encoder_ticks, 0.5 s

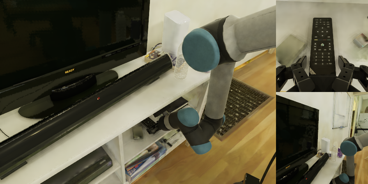R joints -177 34 64 -227 -92 2, 518 153 27, 62 0 -78, 0 -100 0, 68. Camera 123 615 768, 57 -51 -64, -66 -75 1
33,2439,2775,-532,1006,2073,68

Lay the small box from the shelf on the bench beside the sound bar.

217,2384,2847,-568,775,2317,68
